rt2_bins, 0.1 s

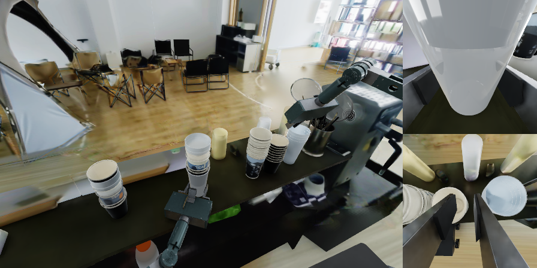R 595 -584 245, 50 0 -86, 0 -100 0, 22. L 585 -181 35, 81 -58 -7, -58 -81 0, 62. Base. Head -20 35. Camera 99 -19 654, 77 -28 -57, -33 -94 1

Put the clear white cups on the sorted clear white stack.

0 129 132 129 129 128 129 186 128 128 128 128 128 128 65 128 128 128 128 128
